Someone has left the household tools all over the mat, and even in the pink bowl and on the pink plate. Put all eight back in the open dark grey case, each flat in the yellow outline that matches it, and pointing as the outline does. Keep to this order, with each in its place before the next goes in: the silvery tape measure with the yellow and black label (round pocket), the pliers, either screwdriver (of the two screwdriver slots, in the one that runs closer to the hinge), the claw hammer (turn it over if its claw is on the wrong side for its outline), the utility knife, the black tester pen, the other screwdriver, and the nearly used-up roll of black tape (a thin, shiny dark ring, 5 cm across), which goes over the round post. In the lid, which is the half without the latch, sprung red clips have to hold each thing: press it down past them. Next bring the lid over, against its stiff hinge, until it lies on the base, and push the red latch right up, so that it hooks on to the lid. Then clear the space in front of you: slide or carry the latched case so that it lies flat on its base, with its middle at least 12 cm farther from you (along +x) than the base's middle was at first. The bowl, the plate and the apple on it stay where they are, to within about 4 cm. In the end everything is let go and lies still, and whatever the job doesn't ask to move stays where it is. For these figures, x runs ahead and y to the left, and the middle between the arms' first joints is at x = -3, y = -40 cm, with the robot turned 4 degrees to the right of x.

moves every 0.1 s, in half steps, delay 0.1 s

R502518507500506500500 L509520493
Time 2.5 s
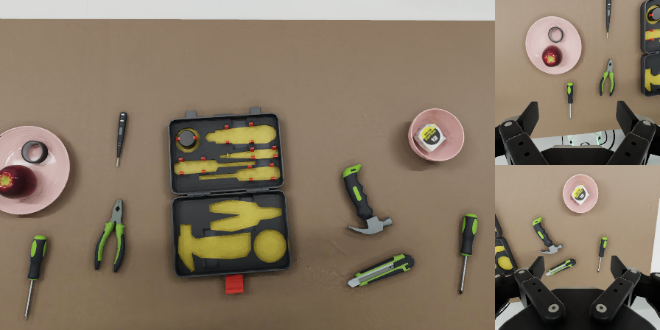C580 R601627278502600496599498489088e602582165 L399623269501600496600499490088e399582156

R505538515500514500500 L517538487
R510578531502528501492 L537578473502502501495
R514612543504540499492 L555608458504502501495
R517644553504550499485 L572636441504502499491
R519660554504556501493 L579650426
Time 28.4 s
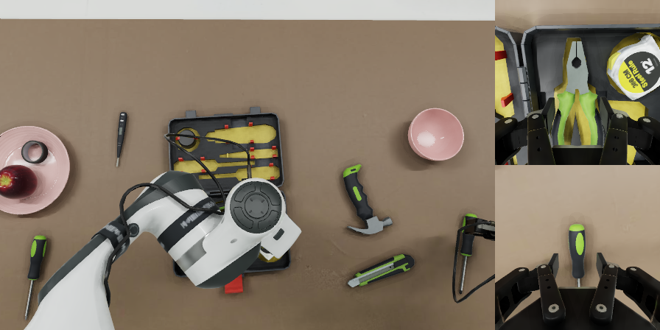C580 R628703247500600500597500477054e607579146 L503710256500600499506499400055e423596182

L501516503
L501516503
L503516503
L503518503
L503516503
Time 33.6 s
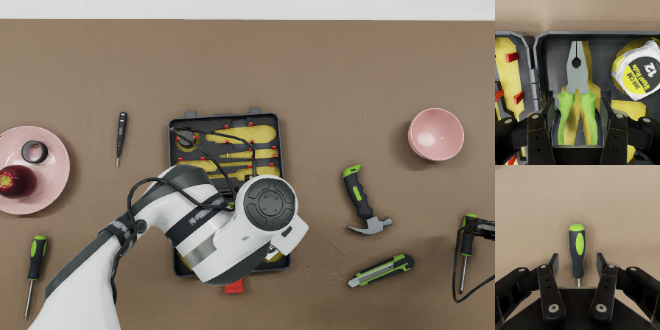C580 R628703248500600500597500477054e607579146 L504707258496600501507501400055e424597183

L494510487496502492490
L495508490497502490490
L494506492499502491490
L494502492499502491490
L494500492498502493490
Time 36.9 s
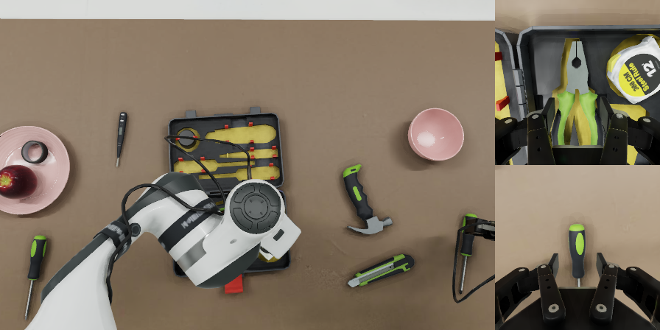C580 R628703247500600500597500477054e607579146 L504711256500600500506499400055e423597183

L499518504
L499518504
L499518504
L499518504
L499518504
L499516504
L499516504
L497516503
L497516503
L497516503
L497516503
L497516503
L497516503
L497516503
L499512504
L498508506
L498506506
L497504508
L497504509
L496504511
L496504511
L496504511
L496506511
L497508509
L497510509
L497512509
L497514508
L497516508
L497516508
L497516508
L497516508
L497516508
L497516508
L497516508
L497516508
L497516508
L497516508
L497516508
L497516508
L497516508
L497516508
L497512508
L497506508
L497502508
L497496508
L497494508
L495490509
L495490509
L495490509
L495490509
L495490509
L495490509
L495490509
L495492507
L499492504
L502492501
L501494498
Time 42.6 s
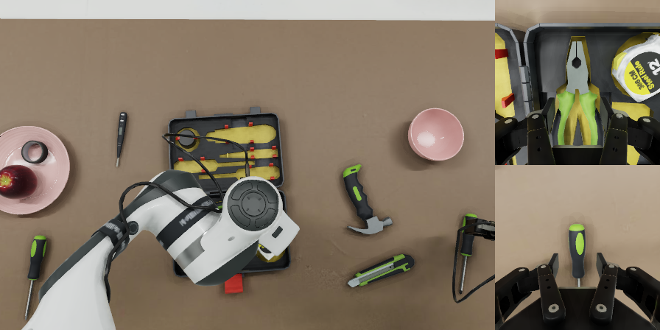C580 R628703247500600500597500477054e607579146 L503711258501600500507500400055e423597183

L499496496
L499498496
L500498494
L502498494
L501498496
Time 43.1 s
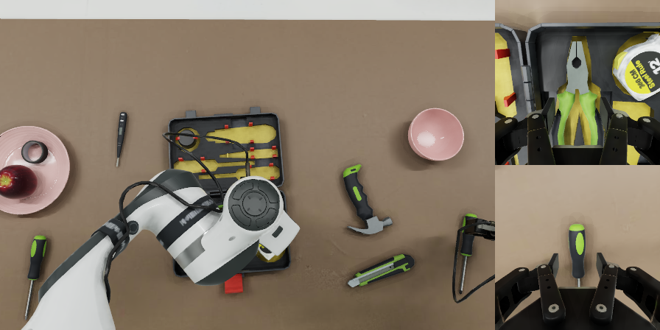C580 R628703247500600500597500477054e607579146 L503711258500600500507500400055e423597183

hold
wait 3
L500502500
L501504498497500501490
L499508497
L500510500
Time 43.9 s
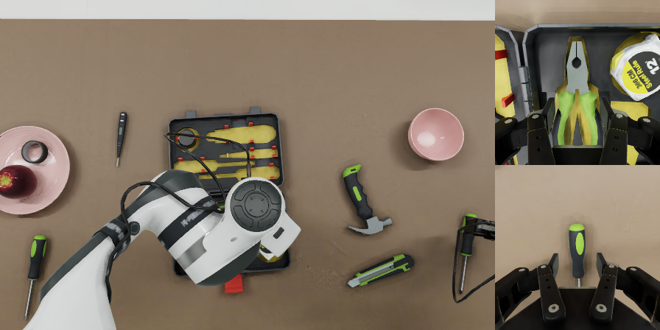C580 R628703247500600500597500477054e607579146 L503710257499600500506500400055e423597183

L502514501
L504516501
L504520501
L504522501
L503518503
L505516504
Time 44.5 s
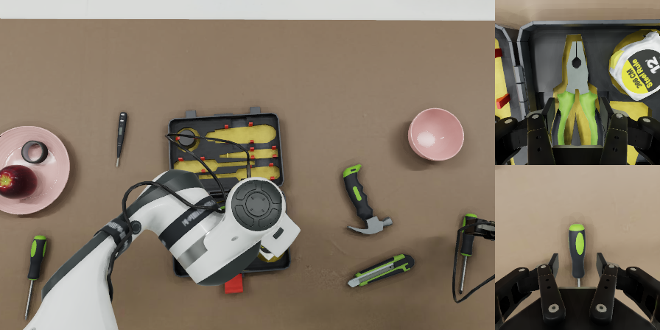C580 R628703247500600500597500477054e607579146 L503712257499600499506499400055e423597183

L505514504
L505514504
L505514504
L505514504
L505514504
L505514504
L505514504
L505514504
L503514503
L503512503
L503512503
L505508504
L508504503
L509506503
L513506505
L516506503
L518506504
L516504503
L514500503
L508496501
